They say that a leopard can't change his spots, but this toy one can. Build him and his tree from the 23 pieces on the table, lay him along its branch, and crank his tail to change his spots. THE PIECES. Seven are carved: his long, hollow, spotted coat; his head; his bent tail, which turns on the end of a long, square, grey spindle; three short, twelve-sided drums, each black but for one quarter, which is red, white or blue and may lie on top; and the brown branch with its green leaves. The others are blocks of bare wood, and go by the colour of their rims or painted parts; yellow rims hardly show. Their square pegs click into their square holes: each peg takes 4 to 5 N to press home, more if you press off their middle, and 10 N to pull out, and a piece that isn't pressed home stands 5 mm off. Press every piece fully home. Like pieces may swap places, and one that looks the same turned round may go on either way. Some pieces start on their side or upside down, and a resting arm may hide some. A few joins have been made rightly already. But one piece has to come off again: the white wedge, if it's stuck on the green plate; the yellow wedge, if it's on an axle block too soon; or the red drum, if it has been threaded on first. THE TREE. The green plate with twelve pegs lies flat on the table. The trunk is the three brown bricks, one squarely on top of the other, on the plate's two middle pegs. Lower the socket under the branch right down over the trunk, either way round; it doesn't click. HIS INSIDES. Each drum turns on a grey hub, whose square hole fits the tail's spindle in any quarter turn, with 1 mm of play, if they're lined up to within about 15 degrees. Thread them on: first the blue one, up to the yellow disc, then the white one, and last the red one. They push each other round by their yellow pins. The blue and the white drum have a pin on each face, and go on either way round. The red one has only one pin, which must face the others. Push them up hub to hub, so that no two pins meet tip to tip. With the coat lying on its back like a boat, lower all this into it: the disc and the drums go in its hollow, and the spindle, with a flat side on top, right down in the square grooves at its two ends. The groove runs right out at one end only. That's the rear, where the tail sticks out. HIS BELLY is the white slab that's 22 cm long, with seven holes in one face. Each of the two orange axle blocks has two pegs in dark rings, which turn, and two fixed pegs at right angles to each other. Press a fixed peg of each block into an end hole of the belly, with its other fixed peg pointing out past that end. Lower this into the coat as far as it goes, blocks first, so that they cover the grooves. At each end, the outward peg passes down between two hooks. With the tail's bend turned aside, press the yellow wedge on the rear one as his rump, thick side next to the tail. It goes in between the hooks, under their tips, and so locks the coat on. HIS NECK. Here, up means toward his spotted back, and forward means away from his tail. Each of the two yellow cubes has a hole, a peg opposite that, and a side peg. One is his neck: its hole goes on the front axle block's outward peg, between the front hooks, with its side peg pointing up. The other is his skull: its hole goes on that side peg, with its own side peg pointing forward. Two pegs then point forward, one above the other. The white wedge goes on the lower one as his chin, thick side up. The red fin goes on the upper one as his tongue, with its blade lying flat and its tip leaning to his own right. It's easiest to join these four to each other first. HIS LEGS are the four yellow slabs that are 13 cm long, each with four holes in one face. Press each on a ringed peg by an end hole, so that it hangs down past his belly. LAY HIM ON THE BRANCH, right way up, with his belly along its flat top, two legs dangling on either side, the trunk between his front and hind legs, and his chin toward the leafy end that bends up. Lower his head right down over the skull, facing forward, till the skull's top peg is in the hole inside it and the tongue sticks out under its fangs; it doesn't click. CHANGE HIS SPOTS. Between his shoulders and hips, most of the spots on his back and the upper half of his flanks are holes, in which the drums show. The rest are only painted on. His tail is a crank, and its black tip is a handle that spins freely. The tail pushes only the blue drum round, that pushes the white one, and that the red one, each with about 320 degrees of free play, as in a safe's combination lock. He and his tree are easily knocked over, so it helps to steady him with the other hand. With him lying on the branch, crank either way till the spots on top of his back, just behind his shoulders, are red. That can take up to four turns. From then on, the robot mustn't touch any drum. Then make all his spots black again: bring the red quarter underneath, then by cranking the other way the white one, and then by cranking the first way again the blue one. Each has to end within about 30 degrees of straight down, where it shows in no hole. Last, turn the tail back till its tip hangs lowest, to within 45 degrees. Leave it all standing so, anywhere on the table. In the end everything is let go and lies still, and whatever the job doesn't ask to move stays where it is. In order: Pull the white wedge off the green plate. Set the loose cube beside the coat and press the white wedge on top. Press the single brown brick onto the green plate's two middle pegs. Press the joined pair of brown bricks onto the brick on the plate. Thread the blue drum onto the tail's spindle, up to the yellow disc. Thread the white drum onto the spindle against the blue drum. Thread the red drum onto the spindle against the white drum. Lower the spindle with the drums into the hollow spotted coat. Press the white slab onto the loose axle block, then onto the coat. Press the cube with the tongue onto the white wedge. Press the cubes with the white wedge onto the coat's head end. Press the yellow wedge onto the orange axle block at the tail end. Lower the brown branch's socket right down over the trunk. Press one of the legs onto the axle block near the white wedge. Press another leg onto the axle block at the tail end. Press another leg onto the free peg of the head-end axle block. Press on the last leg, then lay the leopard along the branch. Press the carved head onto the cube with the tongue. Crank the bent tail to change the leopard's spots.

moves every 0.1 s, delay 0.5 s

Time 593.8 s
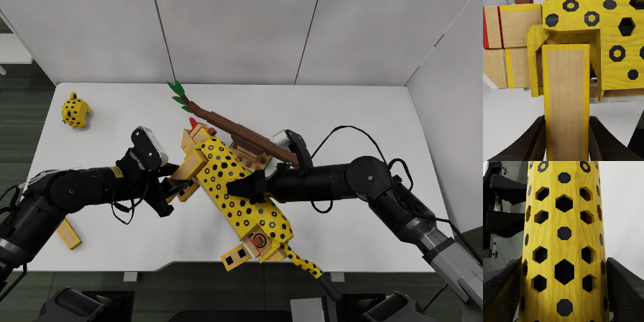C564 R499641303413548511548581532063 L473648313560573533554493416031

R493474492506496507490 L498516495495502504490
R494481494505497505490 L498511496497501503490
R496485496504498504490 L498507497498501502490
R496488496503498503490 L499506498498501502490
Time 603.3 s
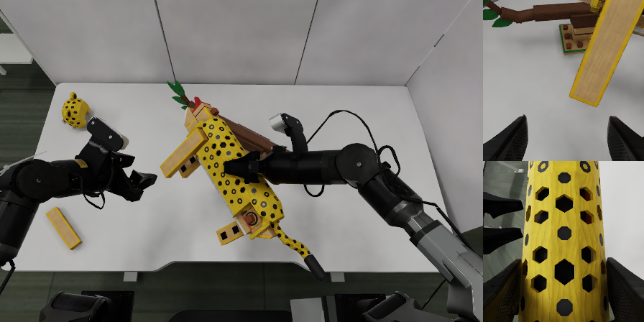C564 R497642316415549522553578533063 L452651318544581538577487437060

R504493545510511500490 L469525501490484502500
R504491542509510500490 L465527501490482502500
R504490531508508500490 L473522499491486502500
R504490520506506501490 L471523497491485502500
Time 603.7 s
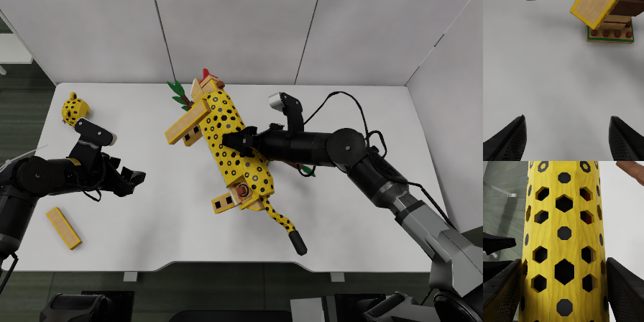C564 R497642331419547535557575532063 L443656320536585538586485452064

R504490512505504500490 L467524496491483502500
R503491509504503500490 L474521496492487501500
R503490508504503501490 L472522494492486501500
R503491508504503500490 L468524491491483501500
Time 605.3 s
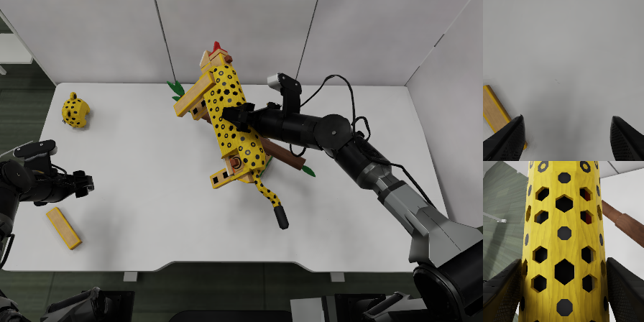C564 R497643345424545548562572530063 L406677316507596527597487521065

R503493507503502500490 L480518480492486500500
R503495505503502500490 L480520477492485500500
R502497504 L478521474492484500500
R502499502 L483518478493487499500
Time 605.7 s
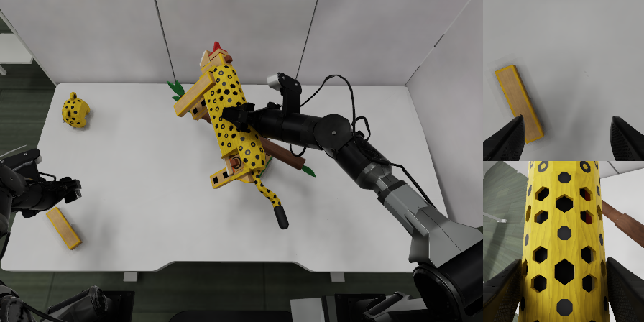C564 R497643345424545548562572531063 L398681312502598521592490537065

R501499501 L486520480493489499500
L488522483494490499500
L489523484494490499500
L492519486495492499500
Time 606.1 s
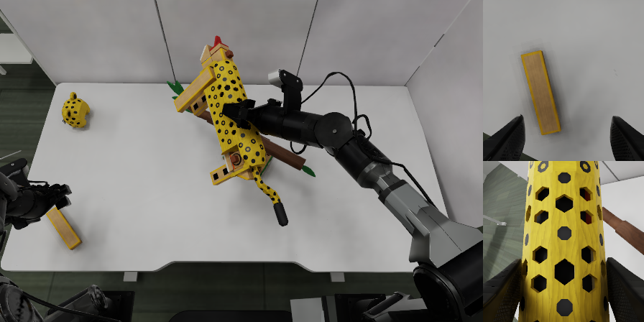C564 R497641347425543549562572532063 L391685307498599516586493550065

L496517492496495499500
L499516495497498499500
L500516497497499499500
L501515497
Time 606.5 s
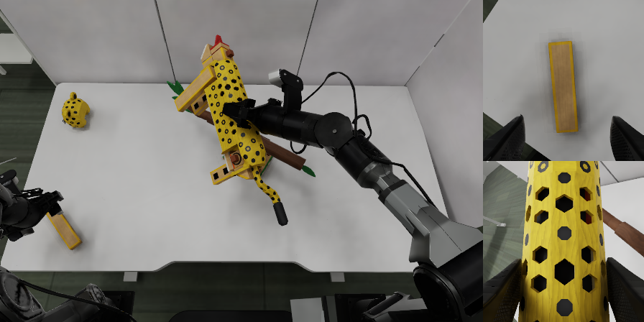C564 R497641347425543550562572532063 L385690302496599510577497564065

L502515497497500498500
L502515498
L503514498
L504511497
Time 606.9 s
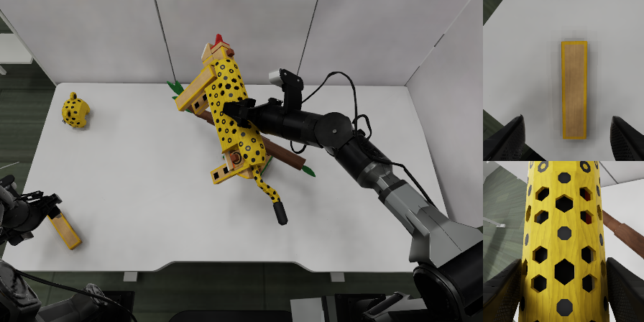C564 R497641347425543551563571532063 L383694301495599508573498568065

L504508496
L504507495
L504507495
L504507495
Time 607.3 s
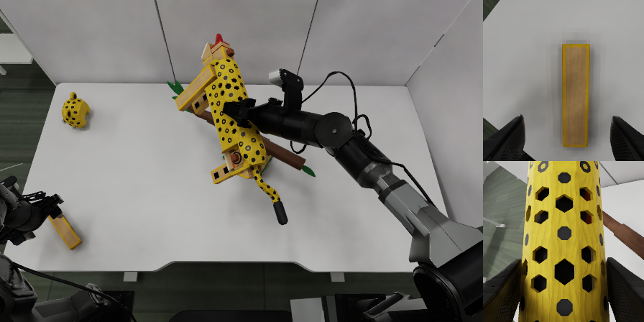C564 R498641347425543551563571532063 L382697301495600508573498568065

L504507494
L504506494
L504506494
L504506495
L504506495
L504506494
L503506494
L503506494
L504506494
L503506494
L503506494
L504506494
L504506494
L503506494
L503506494
L503506494
L503506494
L503506494
L503505495
L502503497
L501502498
L501501498
L501501498
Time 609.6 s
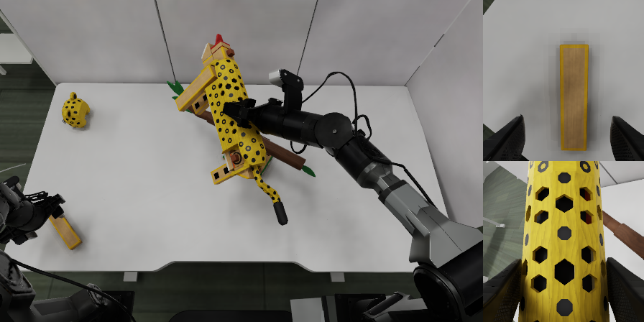C564 R498641347425543551563571532063 L382698302495600508573498568065

L501512501501500500500
L501523503502500499500
L501520503
L500519504
L499518504
L499519503501499500500
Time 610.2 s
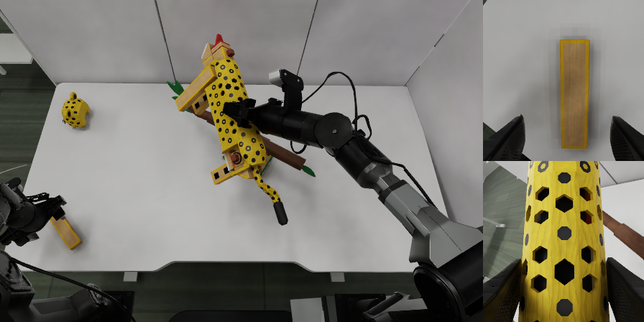C564 R498641347425543551563571532063 L383699301496600507573498568065

L499515502
L499512502501499500494
L499510501501499500494
L499510501
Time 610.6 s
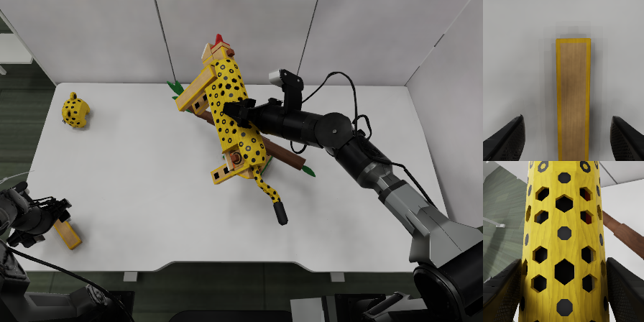C564 R498641347425543551563571532063 L383706301497600507573497568065

L500508501
L500508501500499500494
L500508500500499500494
L499509500
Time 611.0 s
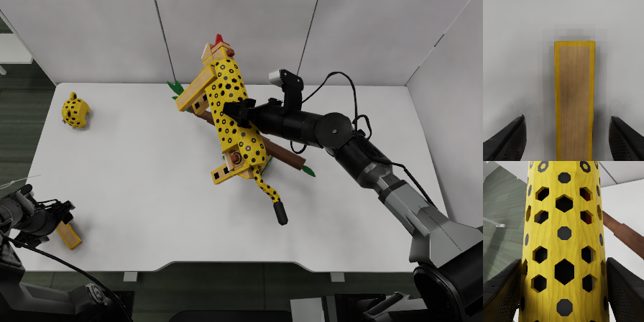C564 R498641347425543551563571532063 L383711302496600508573497568061

L500506500500500500460
L500503500500500500460
L500501499500500500461
L500501499500500500469
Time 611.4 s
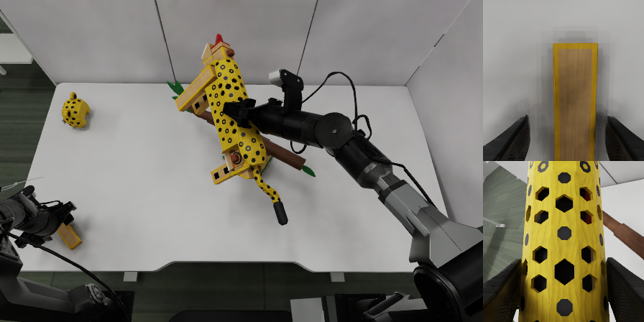C564 R498641347425543551563571532063 L382714302496600508573497569056

L501501499500500500469
L501501499500500500469
hold
hold
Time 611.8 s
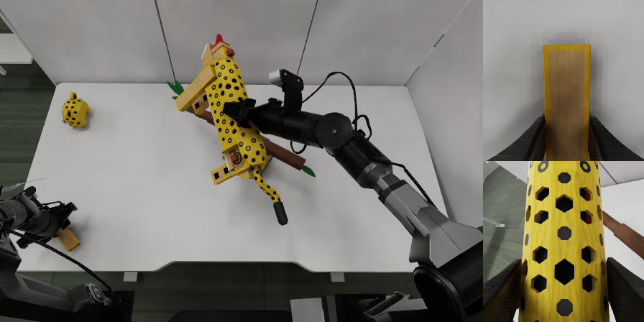C564 R498641347425543551563571532063 L382716303496600508573497569031

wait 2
L499487498499500500490
L498474496498500501490
L504463505500505501490
L509458515501511501490
L517461525504517501490
L523465531506521500490
L529471532507522499490
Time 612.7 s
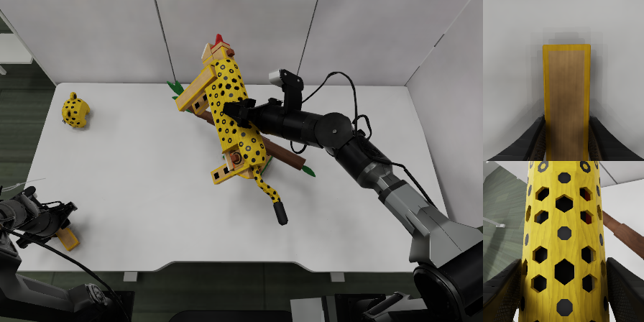C564 R498641347425543551563571532063 L382714302496600508573497569031

L531474532507522499490
L522481523506515499490
L523481521506515499490
L527479523507517499490
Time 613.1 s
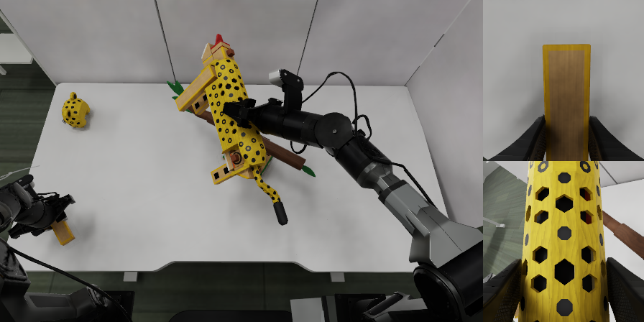C564 R498641347425543551563571532063 L385703306496599509581498559031

L522482519506514499490
L524480519507515499490
L529478520507517499490
L524480517506514499490
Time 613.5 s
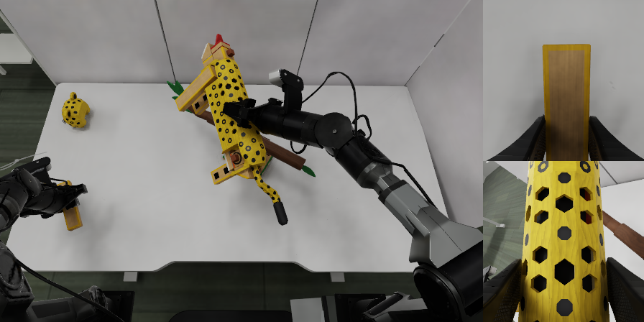C564 R498641347425543551563571532063 L394697314500599516591493540031

L527479517507515499490
L531477517508517498490
L525480514507514498490
L528478514507515498490
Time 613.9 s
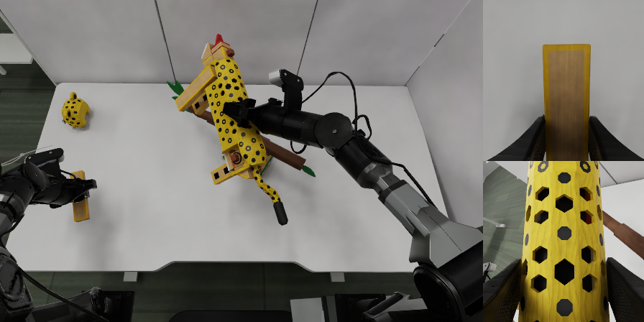C564 R498641347425543551563571532063 L402693320505598521597490524031

L532476514508517498490
L527479512507514499490
L529477510508515498490
L533474510508517498490
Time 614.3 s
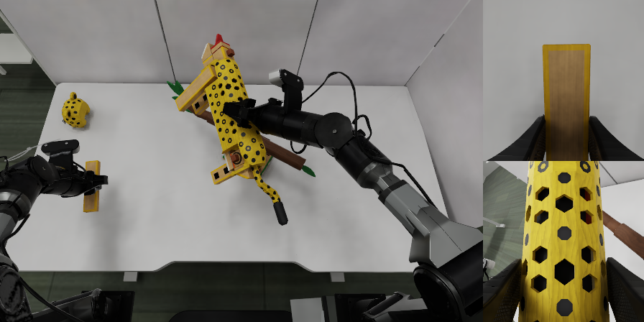C564 R498641347425543551563571532063 L411689324510596525599488506031

L528477508507515498490
L532475507508516498490
L536473506509518497490
L543469505511521497490
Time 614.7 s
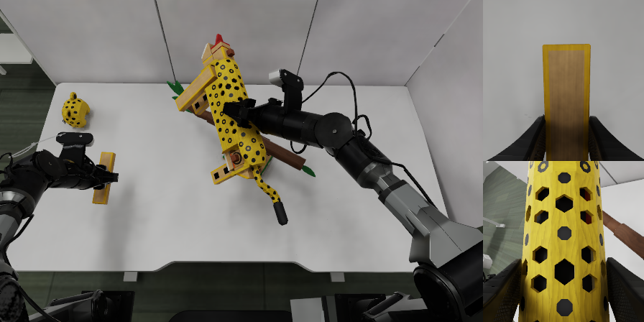C564 R498641347425543551563571532063 L418684328516595529599486491031

L545466504512522497490
L545466501512522496490
L545465499512522496490
L545464496512522496490
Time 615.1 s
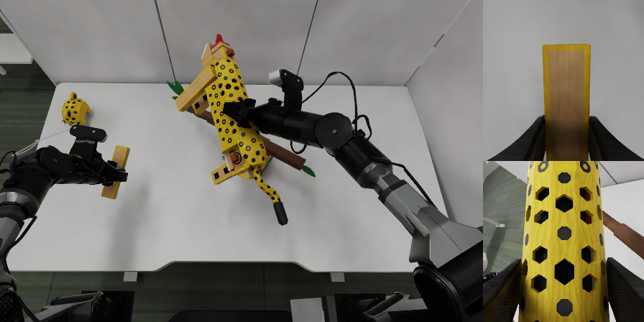C564 R498641347425543551563571532063 L428679330523592532595486472031

L545464494512522496490
L544463490512522495490
L544463488512522495490
L543462485512522495490
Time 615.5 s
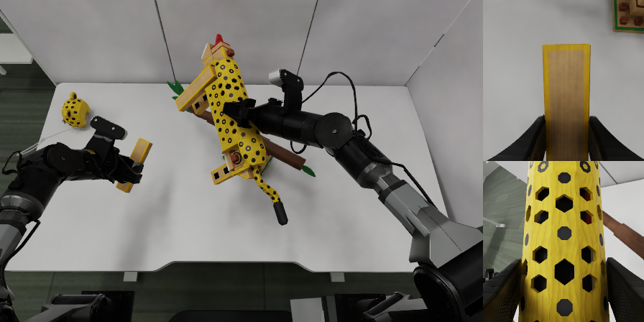C564 R498641347425543551563571532063 L442671330534588534585487449031

L542462484513522495490
L541462481513522494490
L540462479513521493490
L539463478513521493490
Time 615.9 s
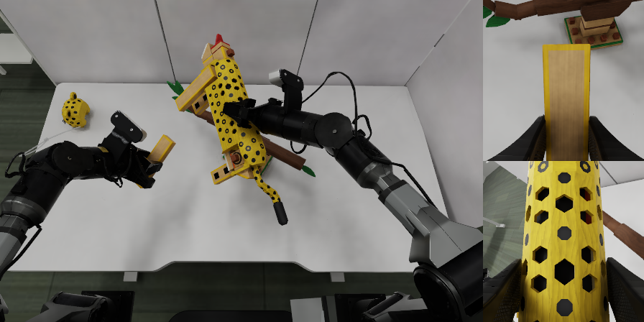C564 R498641347425543551563571532063 L456662328546582534570491429031

L538464477513520493490
L531476485510515495490
L524488492506509496490
L517495499504504497490
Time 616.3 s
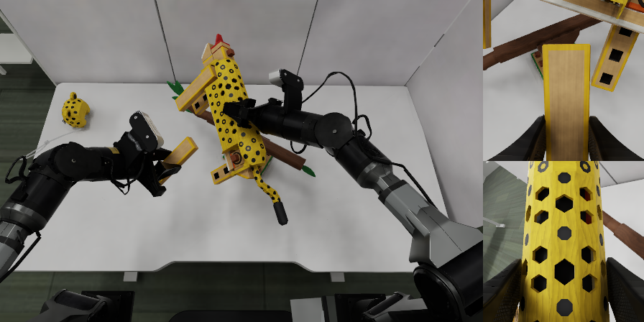C564 R498641347425543551563571532063 L469653323557576532550498414031

L514498502503502497490
L511500502
L509501502
L509502502
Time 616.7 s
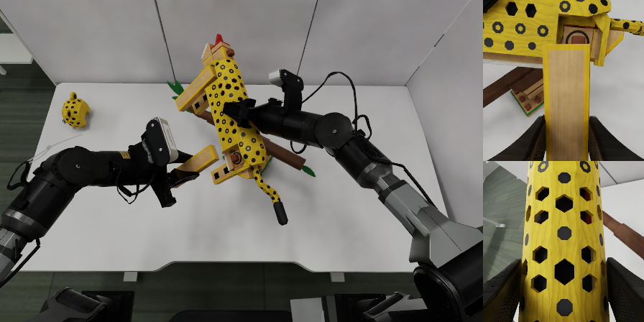C564 R498641347425543551563571532063 L480646317567569527532505406031

L509503502
L509503502
L506501501
L504499500
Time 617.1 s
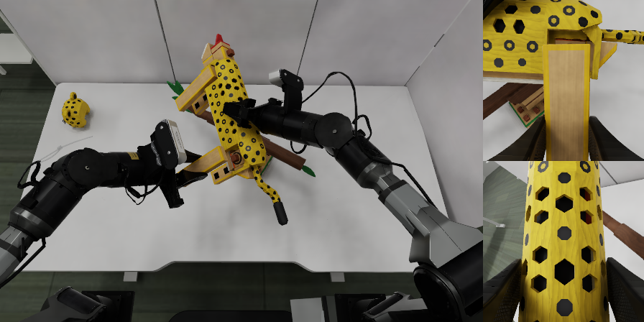C564 R498641347425543551563571532063 L483646317569567527530508405031

L503497500
L503497499
L503496499
L503496499
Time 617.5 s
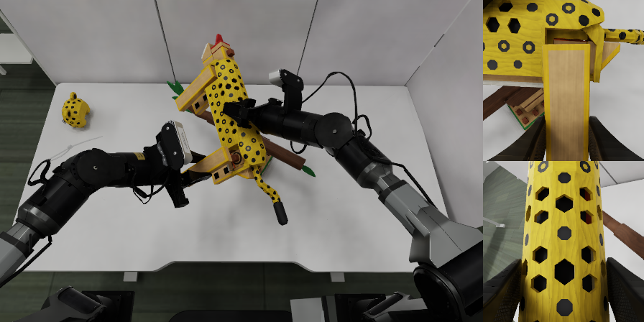C564 R498641347425543551563571532063 L485648318569567527530508405031

L503497499
L503496499
L503496499
L503496499
L503496499
L503496499
L503497500
L502497500
L501498500
L501498501
L501498501
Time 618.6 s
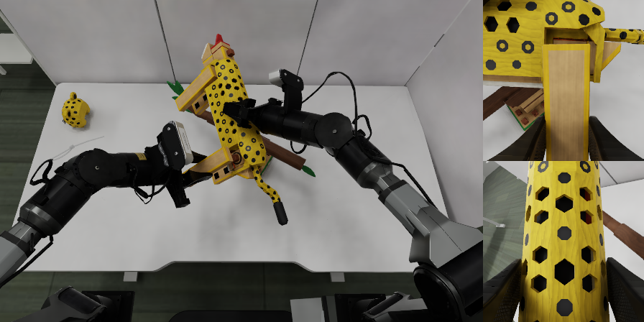C564 R498641347425543551563571532063 L486648318569567527530508405031

L501498501
L501498501
L501498501
L500498501
L500498501
L500498501
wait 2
L502499502501500499490
L503500502502500499490
L504501503
L504503502
L504505501
L503505501
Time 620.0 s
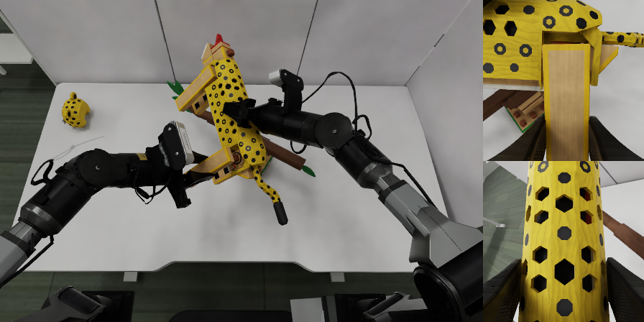C564 R498641347425543551563571532063 L486648318570567527530507405031

L502505501
L502505500
L501504499
L500504499
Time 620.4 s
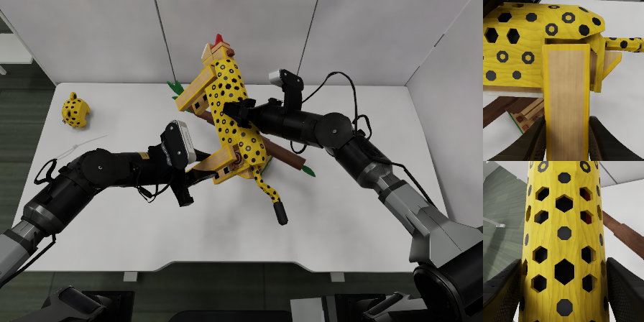C564 R498641347425543551563571532063 L488648319570565528530509405031

L500504499
L500504499
L499504499
L499504498
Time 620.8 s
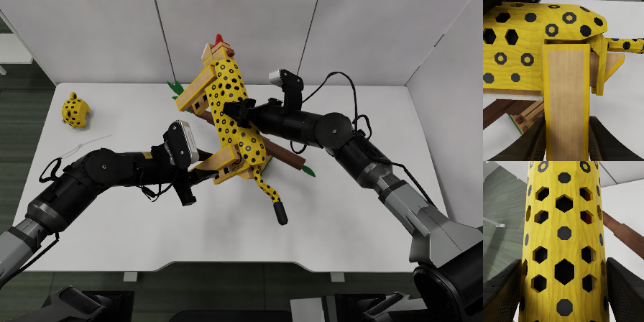C564 R498641347425543551563571532063 L489648319570565528530509405031

L499503498
L499503498
L499504498
L499504498
L499503498
L499503498
L499503498
L499503498
L499503498
L499503499
L500502499
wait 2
L500502499
L500503499
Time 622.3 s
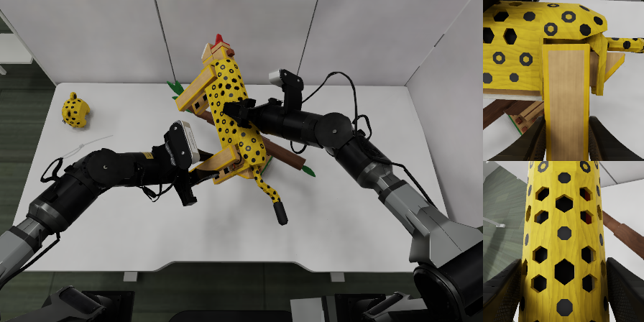C564 R498641347425543551563571532063 L489649319570565528530509405031

L500504499
L500503499
L501502500
L501501500
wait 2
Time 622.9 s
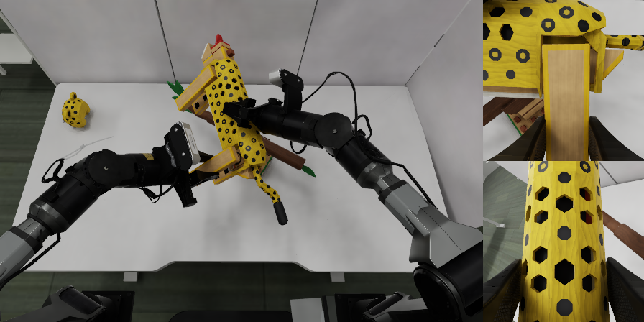C564 R498641347425543551563571532063 L489650319570566528530509405031

hold
hold
L501500501
L502499502501500499490
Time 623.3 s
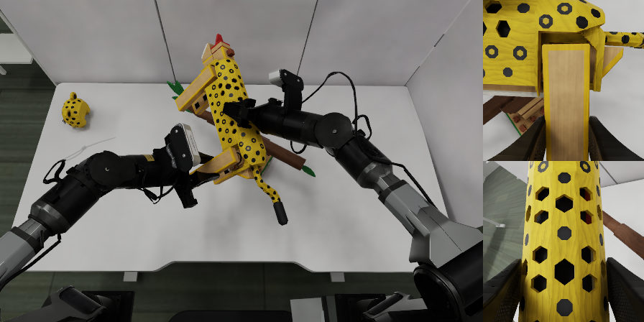C564 R498641347425543551563571532063 L489650319570566528530509405031

L502499502
L502500502
L502502502
L501502502
L501502502
L502502502
L502503502
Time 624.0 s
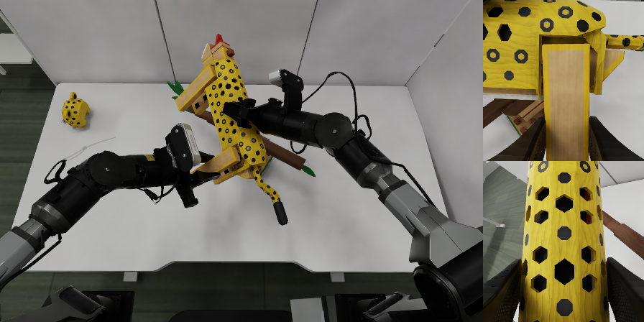C564 R498641347425543551563571532063 L489650319571565529530509405031

L503503502
L502505501
L501506500499500501490
L501506500
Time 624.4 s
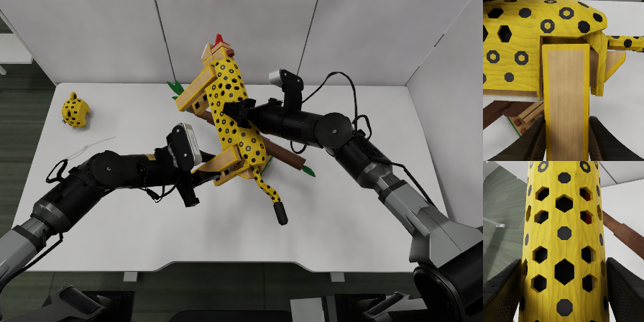C564 R498641347425543551563571532063 L490650320571564529530509405031

L501506499
L500505499
L500505499
L500506499
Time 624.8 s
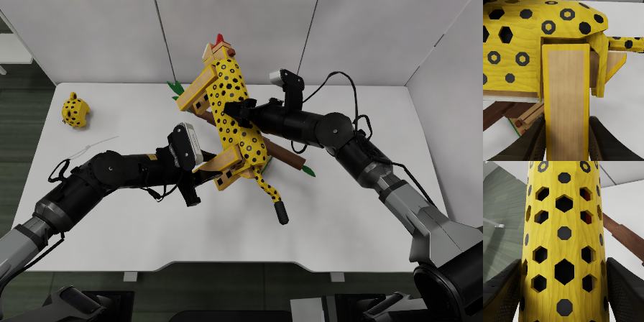C564 R498641348426543551563571532063 L490651320571564529530510405031

L500505499
L500505499
L500505499
L500505499
L500505499
L500505499
L500505499
L500504499
L500504499
L500504499
L500504499
L500504499
L500504499
L498501499
L495497498
L494498497498499500490
L493498496498498500490
L495497495497496499490
L496496495496495497490
L497497495496494496490
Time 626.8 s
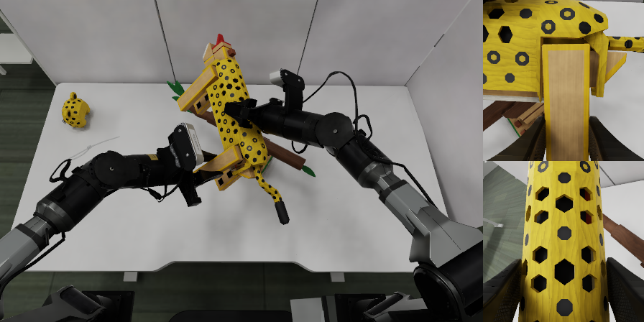C564 R498641348426544551563570532063 L491651320571564529530509405031

L498497495496494496490
L499496496497495496490
L499495497498495497490
L499495498499497498490
